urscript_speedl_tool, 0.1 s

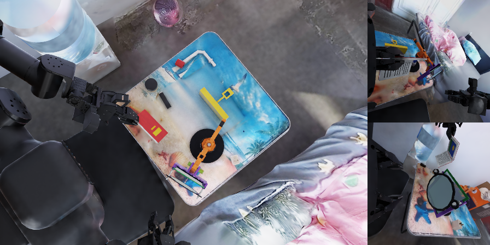R -87 1348 -189, -6 49 87, 72 62 -31, 59. L -168 1185 152, 78 53 -35, -63 57 -53, 8. Camera 1497, 0 99 12, 100 0 0

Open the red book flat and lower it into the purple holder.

speedl(in_tool([0.000, 0.000, 0.000, 0.00, 0.00, 0.00]), a=5) # right
rq_move(109) # right
speedl(in_tool([0.054, -0.024, 0.021, 0.05, 0.08, -0.46]), a=5) # left
rq_move(255) # left
